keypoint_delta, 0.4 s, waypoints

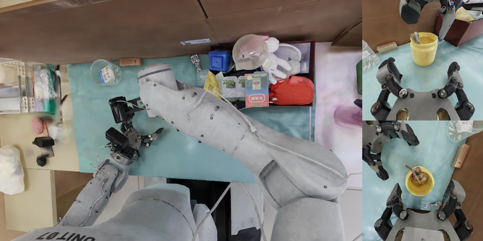R -271 685 23, -45 89 -2, -27 -11 96, 111. L -305 730 -43, 51 12 85, 86 0 -51, 120. Camera 788, -25 97 -7, 97 25 0

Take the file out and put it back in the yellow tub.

R468490461492508576517492494 L500500500501500500500500500
